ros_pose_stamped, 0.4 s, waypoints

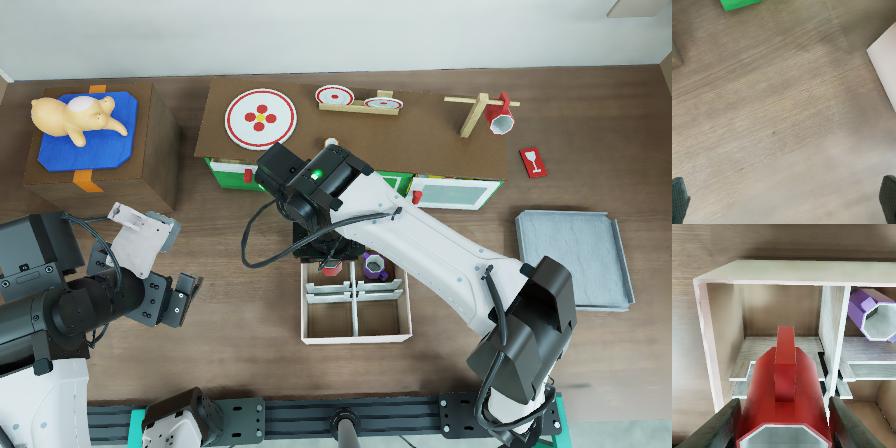R 255 30 160, -2 -1 -100, 0 -100 1, 38. L 213 263 229, 45 -19 -87, -39 -92 0, 92. Camera 68 28 791, 35 -1 -94, -3 -100 0
right_pose: {position: {x: 0.2551, y: 0.0297, z: 0.1602}, orientation: {x: 1.000, y: 0.002, z: -0.009, w: 0.005}}
right_gripper: {position: 0.0379}
left_pose: {position: {x: 0.2131, y: 0.2627, z: 0.2294}, orientation: {x: 0.948, y: -0.193, z: 0.248, w: 0.052}}
left_gripper: {position: 0.0920}

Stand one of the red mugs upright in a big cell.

right_pose: {position: {x: 0.2611, y: 0.0298, z: 0.1504}, orientation: {x: 1.000, y: 0.001, z: 0.000, w: -0.003}}
right_gripper: {position: 0.0322}
left_pose: {position: {x: 0.2132, y: 0.2626, z: 0.2293}, orientation: {x: 0.947, y: -0.195, z: 0.252, w: 0.049}}
left_gripper: {position: 0.0931}
